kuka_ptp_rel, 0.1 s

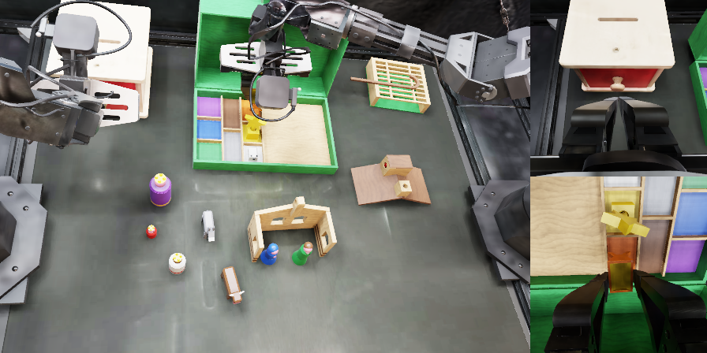R joints -27 48 -43 -1 85 -116, 256 30 59, 0 -2 -100, 1 100 -2, 23. L joints 12 -26 61 57 58 -109, 187 301 114, 71 -3 -71, -3 -100 1, 0. Camera -260 191 700, 46 -21 -86, -10 -98 19

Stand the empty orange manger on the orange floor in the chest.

R: PTP_REL {A1 -0.01, A2 0.16, A3 0.01, A4 0.00, A5 -0.17, A6 -0.01}
R: GRIP(10.9)
